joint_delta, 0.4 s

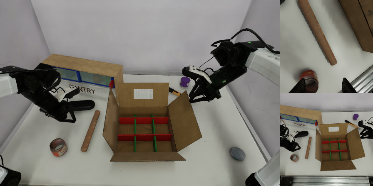R joints 15 93 90 -75 -38 -58, 288 -212 238, 0 64 -77, -98 17 14, 29. L joints -19 78 62 -59 19 7, 244 258 149, 13 -38 -92, -49 -82 28, 54. Camera -183 -18 678, 74 0 -67, 2 -100 2

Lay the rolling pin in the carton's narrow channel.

R398349364522363451501 L432551517559370325499
